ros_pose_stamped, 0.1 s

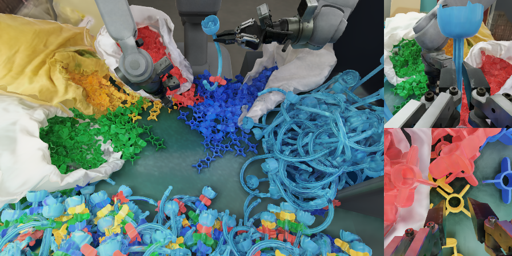R 514 -116 26, -16 22 -96, 81 58 0, 29. L 490 43 341, 5 -99 -9, -100 -6 6, 10. Camera 983 -26 757, -45 0 -89, -1 100 0
right_pose: {position: {x: 0.5139, y: -0.1160, z: 0.0262}, orientation: {x: -0.454, y: -0.880, z: -0.063, w: 0.126}}
right_gripper: {position: 0.0288}
left_pose: {position: {x: 0.4898, y: 0.0433, z: 0.3415}, orientation: {x: 0.549, y: -0.492, z: 0.476, w: 0.479}}
left_gripper: {position: 0.0096}

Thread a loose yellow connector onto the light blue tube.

right_pose: {position: {x: 0.5107, y: -0.1117, z: 0.0195}, orientation: {x: -0.455, y: -0.879, z: -0.066, w: 0.130}}
right_gripper: {position: 0.0297}
left_pose: {position: {x: 0.4895, y: 0.0431, z: 0.3413}, orientation: {x: 0.550, y: -0.493, z: 0.476, w: 0.478}}
left_gripper: {position: 0.0000}
